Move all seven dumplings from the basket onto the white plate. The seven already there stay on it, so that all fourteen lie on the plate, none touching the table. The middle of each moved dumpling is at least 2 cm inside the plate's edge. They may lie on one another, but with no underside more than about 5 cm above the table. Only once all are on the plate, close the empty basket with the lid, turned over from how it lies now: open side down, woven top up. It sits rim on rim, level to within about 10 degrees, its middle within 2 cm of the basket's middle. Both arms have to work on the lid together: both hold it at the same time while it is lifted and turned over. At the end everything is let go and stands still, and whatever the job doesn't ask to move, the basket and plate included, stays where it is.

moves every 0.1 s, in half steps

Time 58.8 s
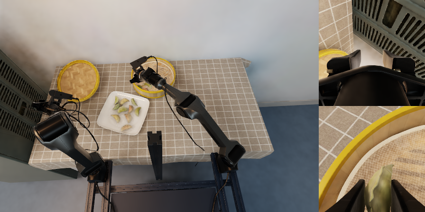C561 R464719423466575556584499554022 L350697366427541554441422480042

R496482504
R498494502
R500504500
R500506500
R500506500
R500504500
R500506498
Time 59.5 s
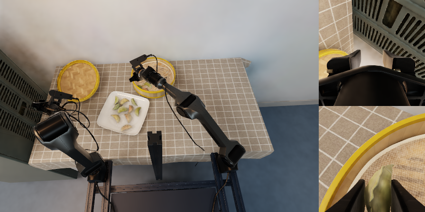C561 R464717424464574557584499553022 L350697366427541554441422480041

R502504500
R502504500
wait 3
R513476491
R525450484
R520434467502498500500
R511420459506496504500
R471444428506494506500
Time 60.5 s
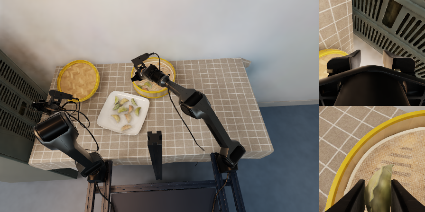C561 R468709418465576555584499554022 L350697366427541554441422480041

R434474402504492504500
R406494376504490504500
R397504365504488502500
R398500367504490504500
R402496371504490504500
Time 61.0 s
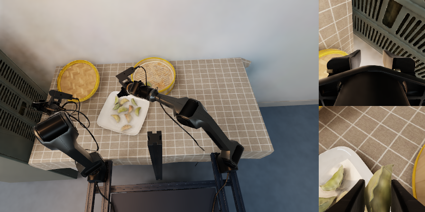C561 R448709391460575553579499561022 L350697366427541554441422480041

R406496372502492504500
R410502372502492502500
R410504374502492502500
R410506374502492500500
R427524397
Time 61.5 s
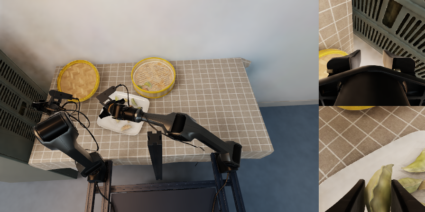C561 R428710363454574550574500567022 L350697366427541554441422480041

R445542420502496500500
R471564460
R488576493
R495566510
R497556510
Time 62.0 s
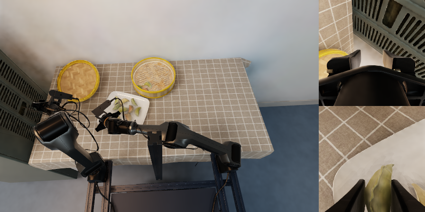C561 R423723354455574549573499568022 L350697366427541554441422480041

R497534508
R497514508
R497502508
R497498508
R499498508
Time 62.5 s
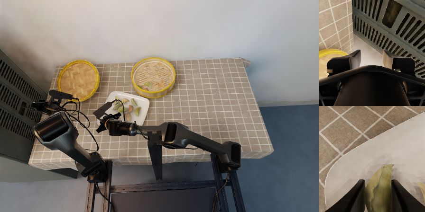C561 R423726355454574550573499568022 L350697366427541554441422480041

R500500506
R502500504
R502500504
hold
hold
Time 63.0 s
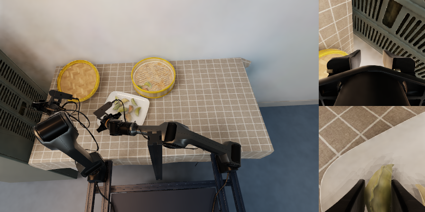C561 R423727355454573550573499568022 L350697366427541554441422480041

hold
R498496500500500500516
R498498500500500500516
R500498500500500500509
hold
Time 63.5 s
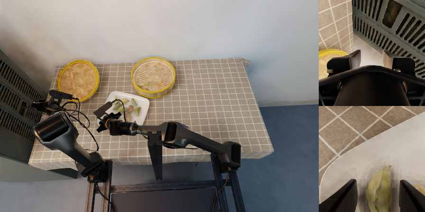C561 R423727355454573550573499568037 L350697366427541554441422480041

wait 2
R511460489
R522424477
R543406487498498498500
R560406500496496496500
R582446537495488490500
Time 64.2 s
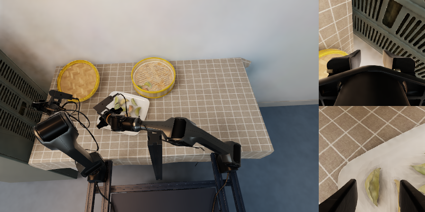C561 R429710355453573549572500569037 L350697366427541554441422480041

R597482574493484486500
R606504603493482486500
R607510609493482486500
R603508605493480488500
R600504599493478488500
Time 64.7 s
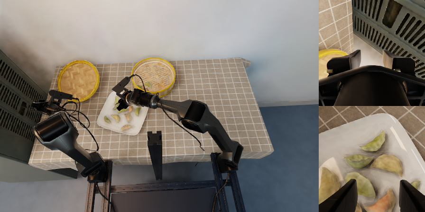C561 R449709375456580541565497576037 L350697366427541554441422480041

R598502597493476490505
R600502597491476489505
R604504595491478487505
R602502595489478487500
R600504597489478487507
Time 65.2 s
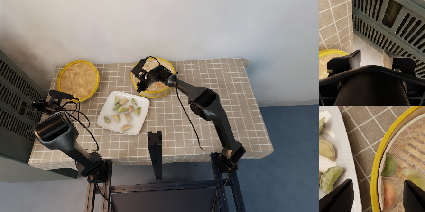C561 R473707401457585530553497585045 L350697366427541554441422480041

R600508595489478485506
R567512554491484489500
R531512516492490493500
R501510492494492498500
R487508485496494500500
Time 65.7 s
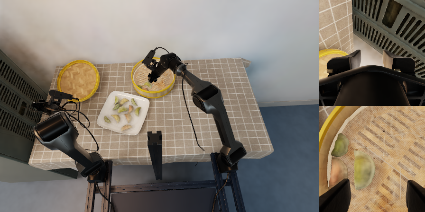C561 R486708412460588525548497588049 L350697366427541554441422480041

R487506485496494502500
R489506487496496502500
R491506489
R495506492
R498504496
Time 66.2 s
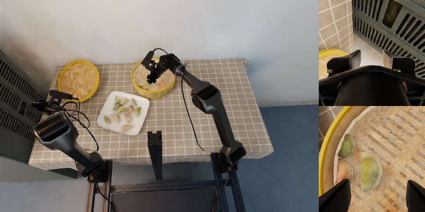C561 R484708410459588523546498589049 L350697366427541554441422480041

hold
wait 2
R500524502500490500500
R496548502500482500500
R492560501500484500500
R495562508500492502500
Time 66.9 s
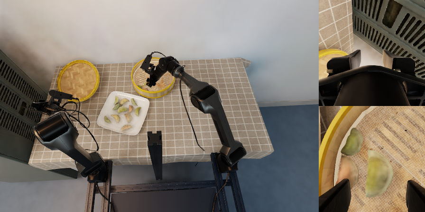C561 R482715409457589517538500593049 L350697366427541554441422480041

R495554514
R493546518
R487532521
R481518521
R483504517
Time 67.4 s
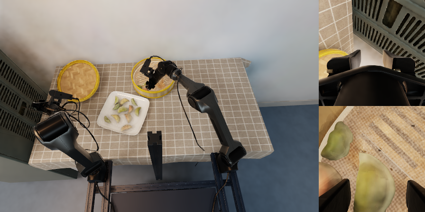C561 R480723411456588517537500593049 L350697366427541554441422480041

R493500512
R498498506
R500498504
hold
hold
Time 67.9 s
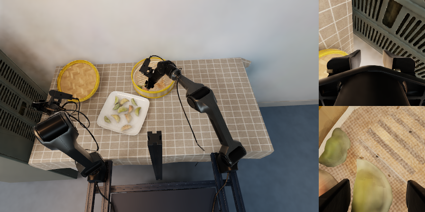C561 R479723412456588518538500593049 L350697366427541554441422480041

R502500502502502498495
R502500502502500498495
R502500502502500498492
R502498502502500500492
R502498502500500500492
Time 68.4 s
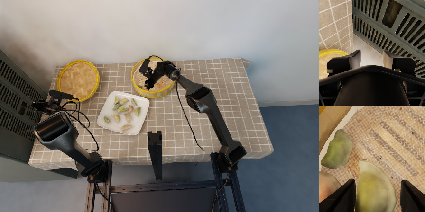C561 R479723411456588518537500593037 L350697366427541554441422480041

R502500502500500500492
R502500502500500500492
R502500502500500500492
R502500502500500500492
R502500502500500500495
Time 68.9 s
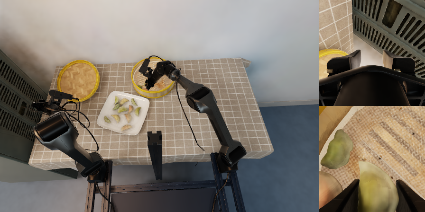C561 R479723411456588518537500593030 L350697366427541554441422480041

R502500502500500500495
R502488500500502500506
R504476500
R504468500
R504458500
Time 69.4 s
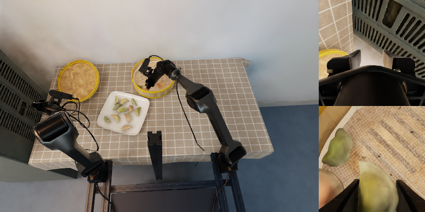C561 R479722411457589518538500593030 L350697366427541554441422480041

R502462500
R500472500
R498482500
R498488500
R500488500
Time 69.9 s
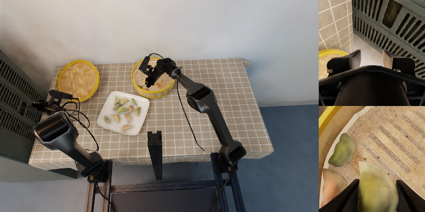C561 R479719411457589518538500593030 L350697366427541554441422480041

R500490500
R500490500
R500494500
hold
hold
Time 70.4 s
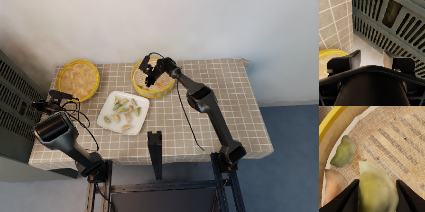C561 R479718412457588518538499593030 L350697366427541554441422480041

hold
R503468482500498498500
R508436464
R491444417496492494500
R472470380495490490500
R452504347493486486500
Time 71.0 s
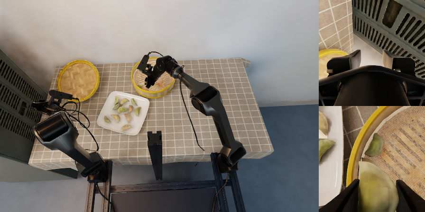C561 R479707399460590516535499594030 L350697366427541554441422480041

R444520338493484486500
R444520342497486488500
R446514348497486488500
R447512352497488490500
R449514352497488490500
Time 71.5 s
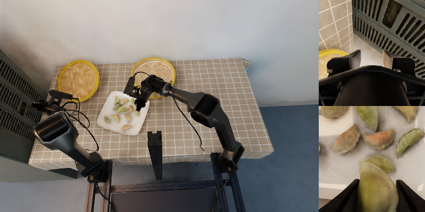C561 R468709366468594508525500597030 L350697366427541554441422480041

R460538381499490490500
R470558410499492492500
R481576453
R489588481
R494584496
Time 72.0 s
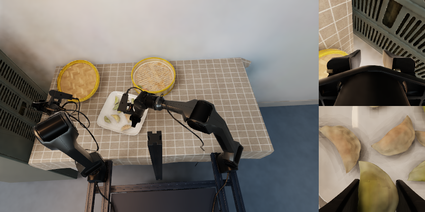C561 R464719351472596506521500598030 L350697366427541554441422480041

R496574498
R496548496
R496530496
R496518496
R496516494
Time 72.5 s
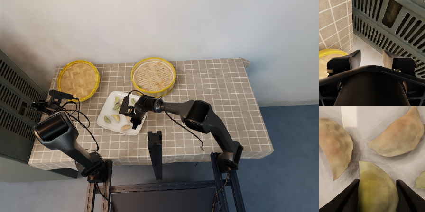C561 R464725352472596506521500598030 L350697366427541554441422480041

R496516494
R496516494
R498514494
R500510496
R500504498
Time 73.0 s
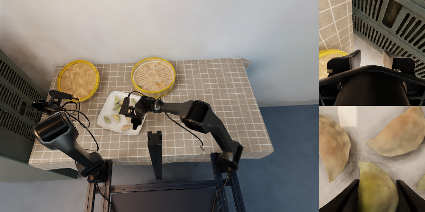C561 R464727352472596506521500598030 L350697366427541554441422480041

hold
hold
hold
R498500498500500500516
R498500498500500500516
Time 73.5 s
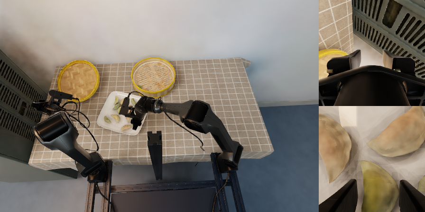C561 R464727352472596506520499598040 L350697366427541554441422480041

R500500498500500500509
hold
hold
hold
R506464500
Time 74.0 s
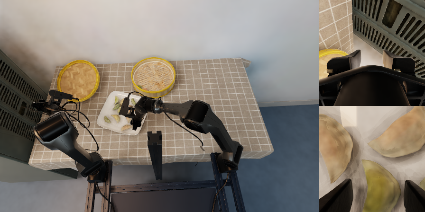C561 R464727351472596506520499598045 L350697366427541554441422480041

R512426499
R523404516498506504500
R528392536495510508500
R533418582493518514500
R539446615489524517500
